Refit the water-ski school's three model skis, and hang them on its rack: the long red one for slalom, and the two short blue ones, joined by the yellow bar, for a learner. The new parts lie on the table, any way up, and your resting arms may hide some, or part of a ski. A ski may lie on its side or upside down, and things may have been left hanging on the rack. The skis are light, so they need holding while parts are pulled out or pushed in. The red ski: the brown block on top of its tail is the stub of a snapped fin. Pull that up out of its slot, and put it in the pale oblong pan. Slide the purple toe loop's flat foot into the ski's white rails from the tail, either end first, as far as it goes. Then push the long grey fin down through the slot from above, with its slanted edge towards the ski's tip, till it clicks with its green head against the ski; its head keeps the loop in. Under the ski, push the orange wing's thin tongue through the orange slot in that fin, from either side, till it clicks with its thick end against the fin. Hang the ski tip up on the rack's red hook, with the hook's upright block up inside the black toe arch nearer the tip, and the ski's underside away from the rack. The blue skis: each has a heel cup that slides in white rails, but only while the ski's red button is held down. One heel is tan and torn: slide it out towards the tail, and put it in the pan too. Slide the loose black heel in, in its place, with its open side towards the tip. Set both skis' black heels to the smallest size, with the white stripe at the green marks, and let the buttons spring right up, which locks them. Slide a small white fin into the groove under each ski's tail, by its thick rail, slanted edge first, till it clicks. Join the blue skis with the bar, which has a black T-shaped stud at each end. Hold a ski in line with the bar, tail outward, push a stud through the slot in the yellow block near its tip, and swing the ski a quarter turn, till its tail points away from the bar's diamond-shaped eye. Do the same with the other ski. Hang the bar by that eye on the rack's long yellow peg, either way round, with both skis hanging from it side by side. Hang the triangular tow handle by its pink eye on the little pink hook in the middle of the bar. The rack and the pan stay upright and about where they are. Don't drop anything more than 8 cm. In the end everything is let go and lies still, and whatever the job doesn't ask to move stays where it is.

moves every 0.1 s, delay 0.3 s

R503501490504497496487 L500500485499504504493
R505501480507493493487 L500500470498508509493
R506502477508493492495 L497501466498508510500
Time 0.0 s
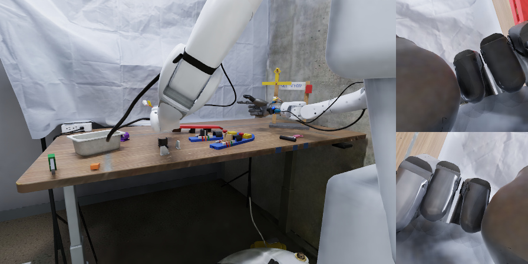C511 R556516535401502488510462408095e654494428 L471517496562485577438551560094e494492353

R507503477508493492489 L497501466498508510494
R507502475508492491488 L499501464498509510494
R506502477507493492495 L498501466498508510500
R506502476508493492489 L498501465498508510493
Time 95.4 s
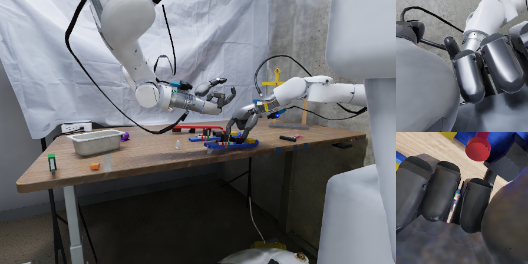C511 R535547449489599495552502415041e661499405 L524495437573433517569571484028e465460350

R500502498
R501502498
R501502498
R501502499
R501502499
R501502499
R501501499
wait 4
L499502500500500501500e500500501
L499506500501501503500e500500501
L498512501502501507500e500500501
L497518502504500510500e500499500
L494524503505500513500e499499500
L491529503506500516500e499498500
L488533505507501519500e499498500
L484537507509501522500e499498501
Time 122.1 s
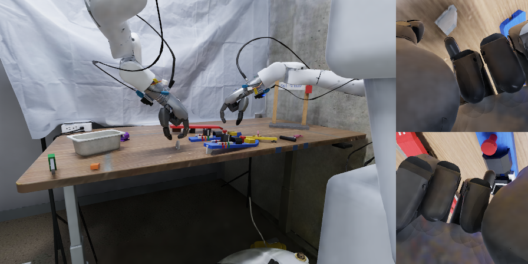C511 R534535485505599511574504433055e653490436 L475543442483597520575499566028e462452350

R485503494497513502500e486500506
R489503495497513502500e488500505
R492504494498512502500e489499505
R495504494499511502500e490499504
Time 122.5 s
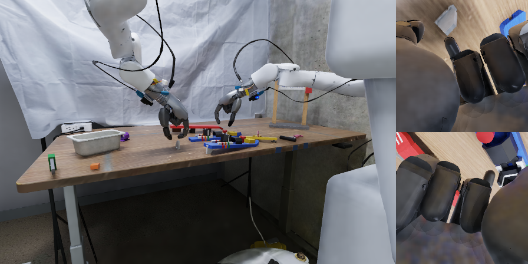C511 R528536485503600505559503419055e648490438 L475543442483597520575499566028e462452350

R497504493499510501500e491499504
R499503494498509501500e491499504
R501503495499508501500e493499503
R502503496499507501500e494499503
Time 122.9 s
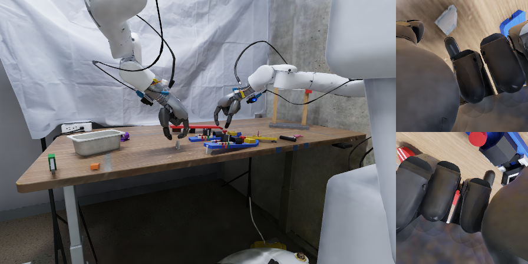C511 R526538483501600502543502410055e644490440 L475543442483597520575499566028e462452350

R501502495500505500500e495499502
R500500497500503500500e496499502
R499500497e497500501
Re499500500
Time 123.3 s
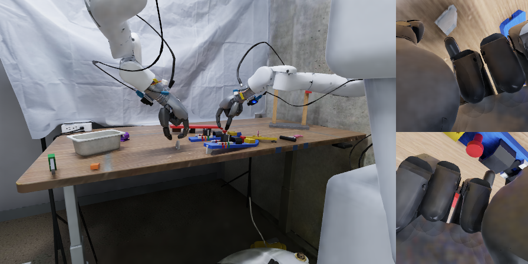C511 R527540482500600501532501405055e642490441 L475543442483597520575499566028e462452350

hold
hold
hold
hold
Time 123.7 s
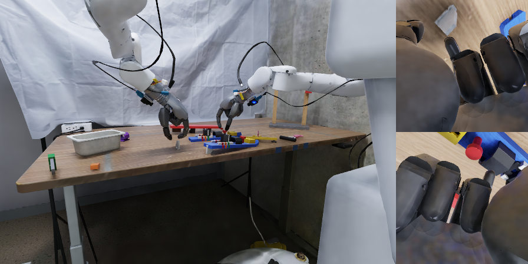C511 R527540482500600501531501405055e641489441 L475543442483597520575499566028e462453350

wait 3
R494506509 L507502508
R488510517 L513504515499499500500
R490510520 L515503517
R492509517 L508506510
R494509513 L502510504
R495509511 L500512501
R496507510 L501510501
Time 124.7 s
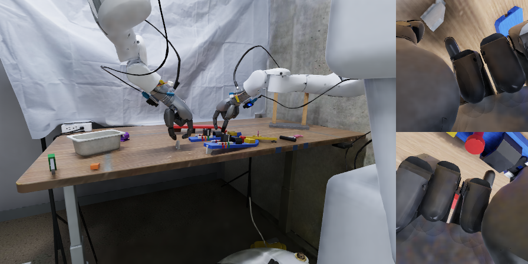C511 R523543486500600500531500405055e637490442 L479544446483597519574500567028e463456353

R497505507 L501507500500499499500
R499505504 L501507501
R500506503 L500508500
R501508502 L500509500
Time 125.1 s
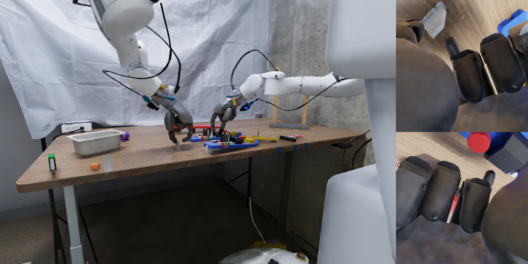C511 R521546489500600500531500405055e635490442 L479547447483597519574500567028e464457354

R501510501 L500508500
R501508500 L501506501
R502505500 L501503501
R501502501
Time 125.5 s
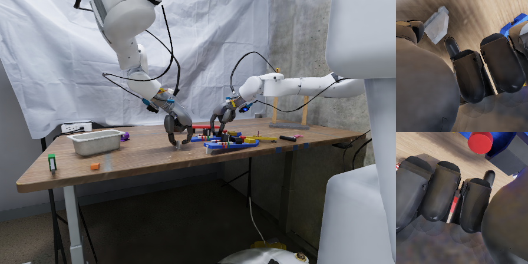C511 R520548490500600501531501405055e634490441 L479550447483597519573499568028e464458355

R501502501500501500460 L500500501500500500470
R501501501500501500460 L500500501500500500470
R502501501500501500462 L500500500500500500494
R502501501500501500462
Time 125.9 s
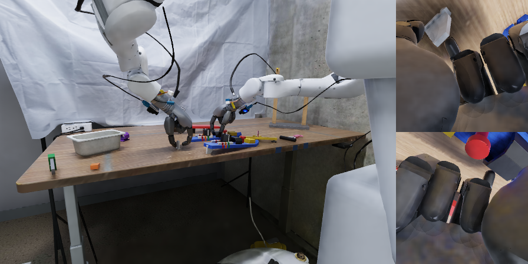C511 R520550490500600501531501405048e634490441 L479551447484597519573499568017e464459355

R501501501500500500462
hold
hold
hold
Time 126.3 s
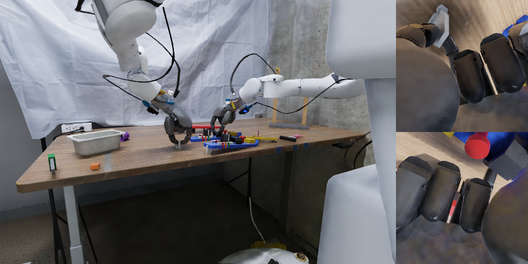C511 R521550490500600501530501405041e634490441 L479551448484597519573499568003e464459355

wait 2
R502482500498501502490 L501480501501499499499
R503463500497501504490 L502460502502498499499
R503462503495501511490 L504458510506494495499
R504472505492502517490 L508468515509490491499
R512485505490503517490 L511480513508487489499
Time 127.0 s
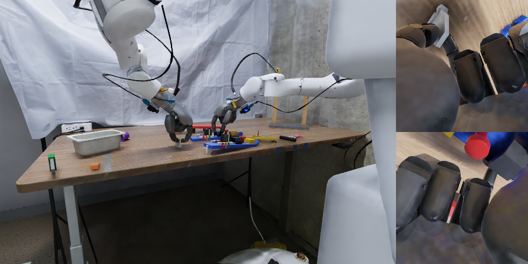C511 R522547490499600498529498404041e636490441 L480547447485597519573498569003e464458354

R513488504490503517490 L511483512507486489499
R511486504491503517490 L511483512506486488499
R512486504491503517490 L511483512505486488499
R511486503490503517490 L511484512504486487499e507509484
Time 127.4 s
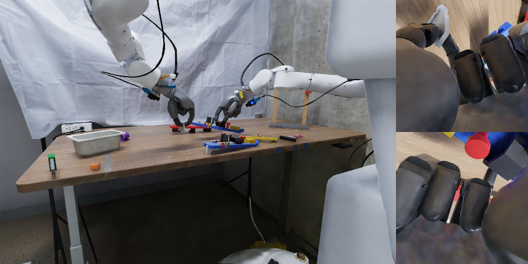C511 R524538491478597486528493404041e646491438 L483534454494596528560481578003e463454347

R512487504490503517490 L512484512502486487499e508512485
R512488505490503517490 L512483512501486486499
R513489505490504517490 L512482513500487486499
R512489505490504517490 L512483512499488485499
